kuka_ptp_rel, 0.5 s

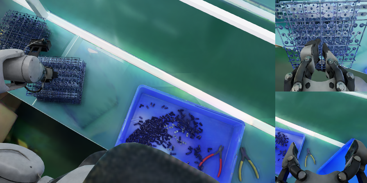R joints -76 -46 122 -105 -22 -28 79, 461 -441 299, 75 33 -57, 39 -92 -2, 121. L joints 71 20 -41 -122 -35 31 -22, 269 471 125, 22 11 -97, 43 -90 0, 4. Camera 181 38 977, 22 12 -97, 49 -87 0

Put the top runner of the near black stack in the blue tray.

L: PTP_REL {A1 1.84, A2 -7.30, A3 -7.32, A4 -7.95, A5 5.89, A6 12.14, A7 -2.54}
L: GRIP(0.0)
